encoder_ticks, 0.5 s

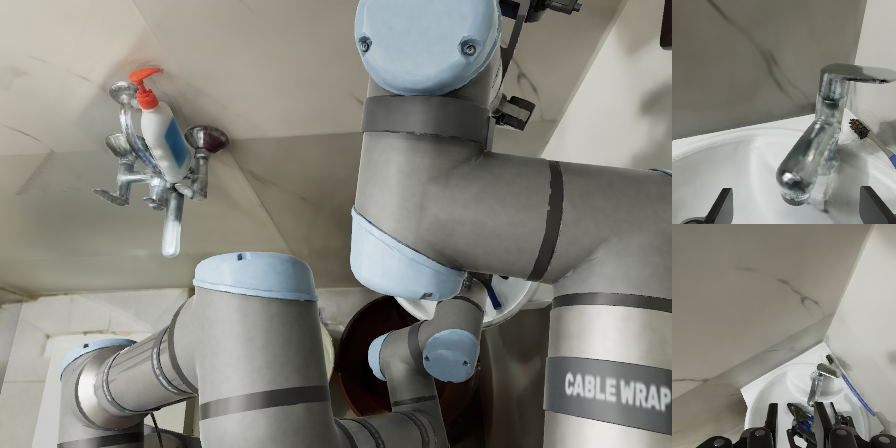R joints 91 -100 97 -115 -99 16, 532 -164 438, 47 -15 -87, -31 -95 0, 28. L joints 20 -41 109 -200 -38 -42, 549 -233 38, 88 -11 -46, -13 -99 1, 85. Camera 190 -133 904, 34 18 -92, 20 -97 -12
3079,908,3146,741,921,2229,28,2281,1585,3288,-226,1614,1571,85

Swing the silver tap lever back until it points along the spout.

3079,908,3146,741,921,2229,28,2282,1574,3275,-268,1622,1630,85
